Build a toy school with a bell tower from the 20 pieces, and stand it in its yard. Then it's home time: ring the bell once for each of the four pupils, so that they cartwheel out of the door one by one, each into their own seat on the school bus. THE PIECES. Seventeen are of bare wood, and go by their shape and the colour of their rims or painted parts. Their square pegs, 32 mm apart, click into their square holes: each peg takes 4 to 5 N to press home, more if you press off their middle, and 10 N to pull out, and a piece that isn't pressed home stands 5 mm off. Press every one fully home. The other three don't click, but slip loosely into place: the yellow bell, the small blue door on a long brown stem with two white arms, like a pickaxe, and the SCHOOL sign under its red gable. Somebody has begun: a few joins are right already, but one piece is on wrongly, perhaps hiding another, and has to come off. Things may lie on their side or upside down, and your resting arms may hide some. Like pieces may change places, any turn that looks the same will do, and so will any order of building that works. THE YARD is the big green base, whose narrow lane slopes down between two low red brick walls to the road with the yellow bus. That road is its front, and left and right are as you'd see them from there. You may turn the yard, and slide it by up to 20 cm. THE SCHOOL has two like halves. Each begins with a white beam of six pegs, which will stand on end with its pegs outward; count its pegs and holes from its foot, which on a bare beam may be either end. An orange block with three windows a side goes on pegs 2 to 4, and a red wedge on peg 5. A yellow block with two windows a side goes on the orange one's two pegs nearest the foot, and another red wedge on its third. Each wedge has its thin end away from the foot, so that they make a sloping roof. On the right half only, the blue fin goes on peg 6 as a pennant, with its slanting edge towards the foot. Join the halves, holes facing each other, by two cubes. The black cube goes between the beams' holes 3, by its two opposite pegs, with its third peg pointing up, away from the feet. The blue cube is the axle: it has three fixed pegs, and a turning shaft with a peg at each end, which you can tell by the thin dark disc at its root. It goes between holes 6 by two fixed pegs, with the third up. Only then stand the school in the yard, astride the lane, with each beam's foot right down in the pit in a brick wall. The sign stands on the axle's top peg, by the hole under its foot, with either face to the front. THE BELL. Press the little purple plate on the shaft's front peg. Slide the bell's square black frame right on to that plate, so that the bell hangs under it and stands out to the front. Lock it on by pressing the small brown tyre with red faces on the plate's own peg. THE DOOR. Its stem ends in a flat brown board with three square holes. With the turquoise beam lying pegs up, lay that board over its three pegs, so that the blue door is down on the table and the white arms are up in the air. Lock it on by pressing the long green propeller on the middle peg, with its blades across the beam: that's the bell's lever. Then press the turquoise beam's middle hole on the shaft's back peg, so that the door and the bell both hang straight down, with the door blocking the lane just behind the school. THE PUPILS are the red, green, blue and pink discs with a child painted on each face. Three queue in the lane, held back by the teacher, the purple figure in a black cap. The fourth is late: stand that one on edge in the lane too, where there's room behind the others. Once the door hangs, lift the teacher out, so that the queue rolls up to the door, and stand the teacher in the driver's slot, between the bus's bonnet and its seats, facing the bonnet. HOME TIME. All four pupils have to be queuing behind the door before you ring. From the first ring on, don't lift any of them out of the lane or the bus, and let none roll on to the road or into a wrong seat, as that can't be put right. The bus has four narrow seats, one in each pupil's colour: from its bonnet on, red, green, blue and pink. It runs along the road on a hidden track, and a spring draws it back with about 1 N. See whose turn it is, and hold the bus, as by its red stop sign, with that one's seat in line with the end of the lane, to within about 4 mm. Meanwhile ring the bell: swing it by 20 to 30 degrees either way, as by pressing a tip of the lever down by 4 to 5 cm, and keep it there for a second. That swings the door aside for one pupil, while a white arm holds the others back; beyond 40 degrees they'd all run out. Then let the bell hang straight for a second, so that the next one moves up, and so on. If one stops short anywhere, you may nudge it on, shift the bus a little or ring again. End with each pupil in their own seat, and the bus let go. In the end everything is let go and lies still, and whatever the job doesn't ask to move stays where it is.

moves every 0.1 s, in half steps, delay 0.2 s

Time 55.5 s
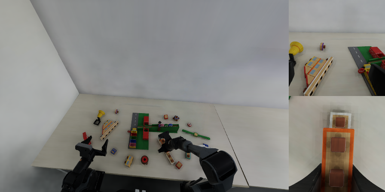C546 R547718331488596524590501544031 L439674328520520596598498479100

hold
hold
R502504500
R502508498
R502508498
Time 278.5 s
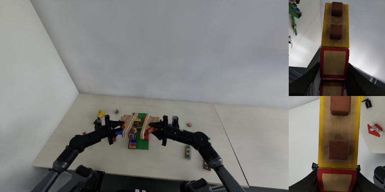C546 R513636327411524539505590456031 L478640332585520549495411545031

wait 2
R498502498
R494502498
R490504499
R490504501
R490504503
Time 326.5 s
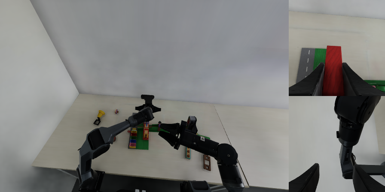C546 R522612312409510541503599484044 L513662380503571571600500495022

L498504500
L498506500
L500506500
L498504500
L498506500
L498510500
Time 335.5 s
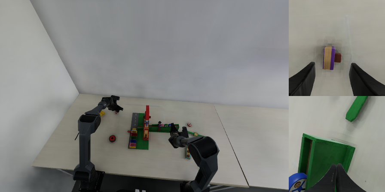C546 R570716363526572565522561424000 L444717411507597525597500474046

R500496506
R500496506
R500496506
R500496504
hold
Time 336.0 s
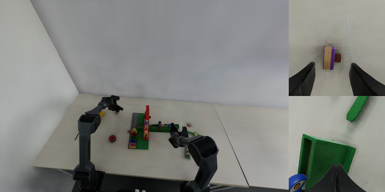C546 R570716363526571565523561424000 L444717411507597525597500474046

hold
hold
R500498506
R501498512
R499500516
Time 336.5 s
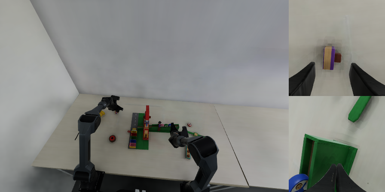C546 R570716364526571566523561425000 L444717411507597525597500474046

R499502516
R499504514
R501504512
R499502518
R498500524
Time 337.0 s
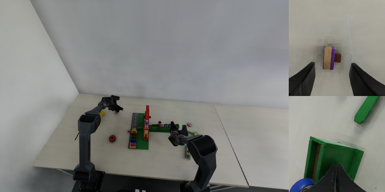C546 R571716366527570566523561425000 L444717411507597525597500474046

R496498528
R496496530
R494494532
R494494532
R492494533
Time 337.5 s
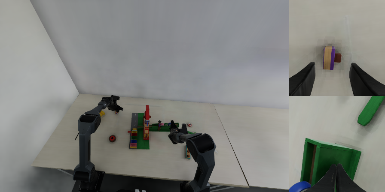C546 R572717370527571565523560424000 L444717411507597525597500474046

R492494533
R492492533
R492492535
R490492535
R490492535
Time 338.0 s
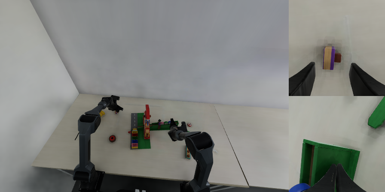C546 R572717374528571564523560424000 L444717411507597525597500474046

R490492533
R490492531
R490492527
R490492527
R488492527
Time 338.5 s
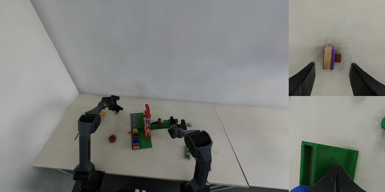C546 R572717379528571564523560424000 L444717411507597525597500474046

R488494525
R487494519
R489494515502496504500
R489494513502496504500
R489494511
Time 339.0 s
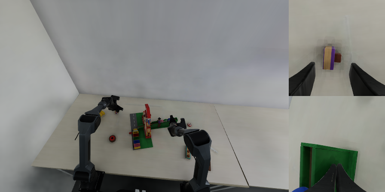C546 R572717381528571565523560424000 L444717411507597525597500474046

R489492511
R489494511
R489494509
R488494507
R490496503
R490496503
R494498502
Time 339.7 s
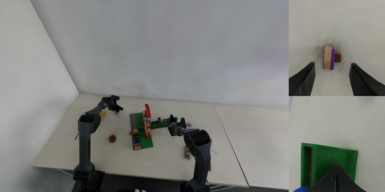C546 R572717382527571565522561424000 L444717411507597525597500474046

hold
hold
hold
hold
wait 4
R494492476
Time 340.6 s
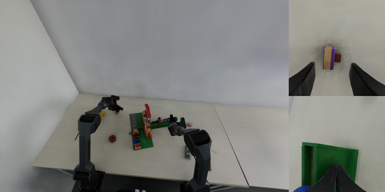C546 R572717383527571565523561424000 L444717411507597525597500474046

R491486455
R480472445498488502514
R480470443494480504508
R481476453490468505518
R481484463488462503514
R487492463486458501525
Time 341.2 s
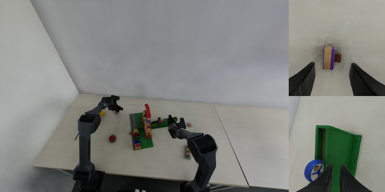C546 R564708377514571569529564429014 L444717411507597525597500474046

R489496459486458501518
R492502450484458499520
R496506446482458497513
R502512442480458495506
R506516439477458494500
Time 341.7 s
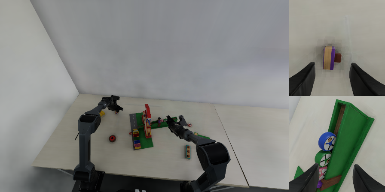C546 R558704371489575565550560438049 L444717411507597525597500474046

R512520439475460492500
R516524437473462490500
R526524438471464490500
R532522442471466490500
R540524445469468488500
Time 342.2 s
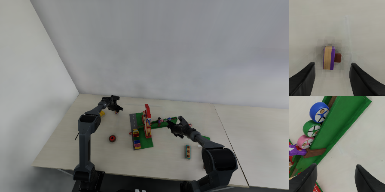C546 R558705360476585546572548449050 L444717411507597525597500474046

R544524445469468486500
R554526444465470486500
R562532441461472487500
R570532441459476485500
R574530441459478485500
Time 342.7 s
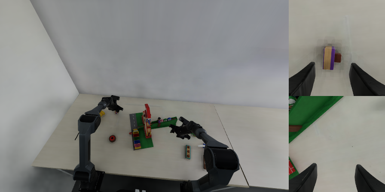C546 R568707351476595521587530461050 L444717411507597525597500474046

R576526438457480487500
R576522438459484487500
R557518450467490492500
R549518454472492494500
R543518457474494496500
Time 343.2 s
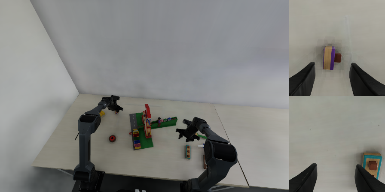C546 R583710341487599493595510469050 L444717411507597525597500474046

R541518459476496496500
R535518463480496497500
R522516472486498499500
R510522477490500501500
R503526480492502503500
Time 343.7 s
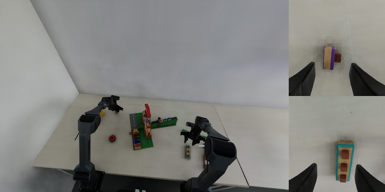C546 R591711335493598480596501474050 L444717411507597525597500474046

R501530480492504505500
R501532480492504505500
R501534480494504502500
R501534480
R499532482
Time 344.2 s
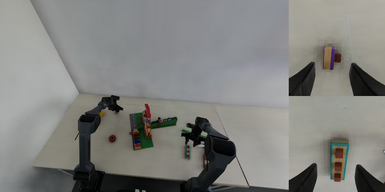C546 R592713334494597476597500474050 L444717411507597525597500474046

R497528484496504504500
R497522488496504504500
R497520488496504504500
R497518488
R497516488
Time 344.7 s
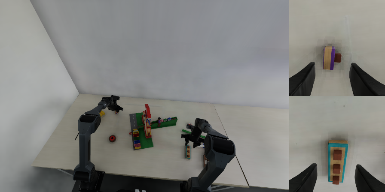C546 R592715333494597476597500474050 L444717411507597525597500474046

R497516490
R497514492
R496510494
R496504498
R496502500
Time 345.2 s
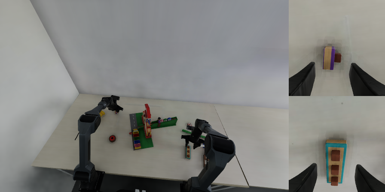C546 R592717331493596474596500473050 L444717411507597525597500474046

hold
hold
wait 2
R500508498 L500508502
R498516496 L500516504498502500500
R498522494 L500522506498504500500
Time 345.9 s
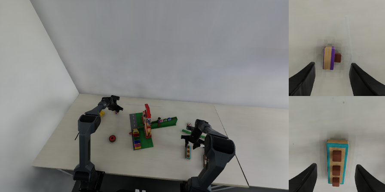C546 R592717332492596475596501473050 L444717411507597525597500474046

R495522492 L500528506
R496522494 L501528508
R498520496 L501524512
R498518498 L501522512
R498516498 L501518512
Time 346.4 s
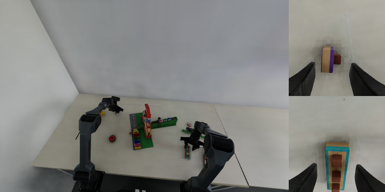C546 R592722330492596474596501473050 L445721411507597523596499473046

R498516496 L501518512
R498516496 L501518514
R498514496 L501516512
R498508498500498500460 L501512510502502500460
R498502500500498500460 L501508508502502500460
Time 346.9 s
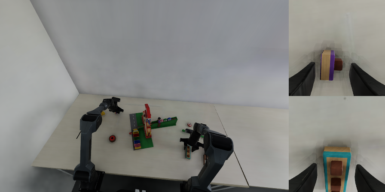C546 R592725329492596475596501473050 L445724412507597523596499473046

R498500500500500500465 L501506508502502500470
R498500500500500500470 L501506508502500500475
R498500500500500500470 L501504508502500500475
R498500500500500500470 L501504508502500500475
L500506504
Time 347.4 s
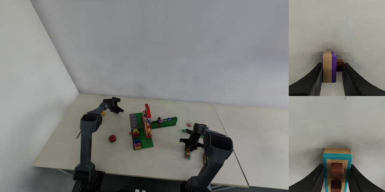C546 R591726329492596475596501473031 L445724412507597524596500472026

L500504502
L500504502
L500504500
hold
L500504500
L498504500
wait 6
R500482500 L500480498
R500462500 L500456498
R488440499500504500490 L499440486498510500490
R478424500500510500490 L498426472496520502490
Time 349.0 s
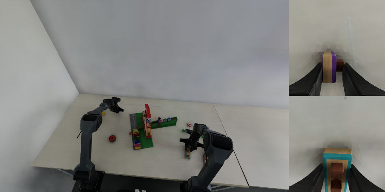C546 R591724329492596475596501473031 L445724413508597525596500472026

R454438499500522500490 L497432458498534502490
R436460499500532500490 L498450448498542502490
R427488495500536500490 L500470438496548502490
R425508489498536500490 L501480434496548502490
R447528494498524500490 L501482432496548500490
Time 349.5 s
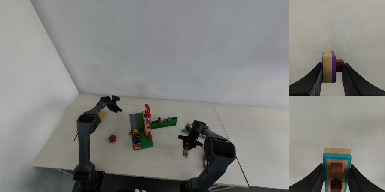C546 R582715329488597477591501458031 L444716407511597522588501452026

R466538502502514500490 L501482434498548498490
R486528505 L502488438500546498490
R496514504 L502492444500540498490
R500504502 L503494454502532498490
L500496472502520498490
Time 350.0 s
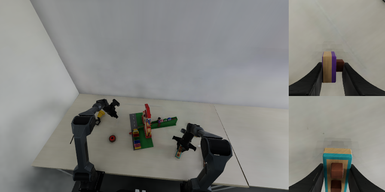C546 R575721328486597478586501449031 L443717395518597516568500427026

L499498486502510498490
L498498494
L500502494
L499506492500502498490
L499510490
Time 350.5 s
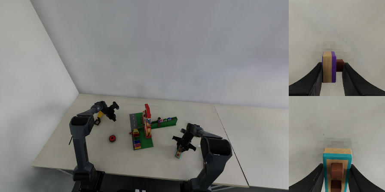C546 R575721328486596478586501449031 L442718393520597516562500421026

L499508490
L501502490
L503496492
L503492492
L503492492
